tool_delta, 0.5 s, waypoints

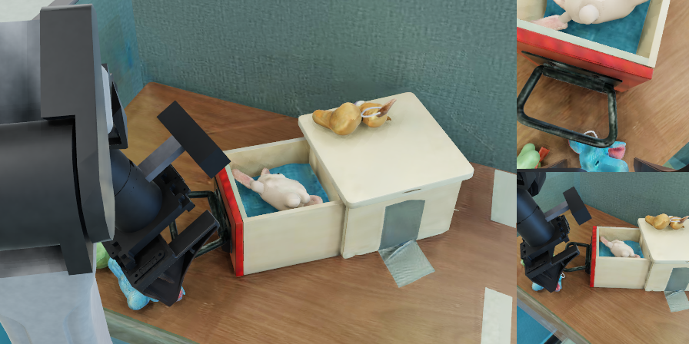R -113 626 498, 42 89 19, 52 -7 -85, 74. Camera 652, 0 69 72, 100 0 0

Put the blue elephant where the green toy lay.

R513504462499499499500
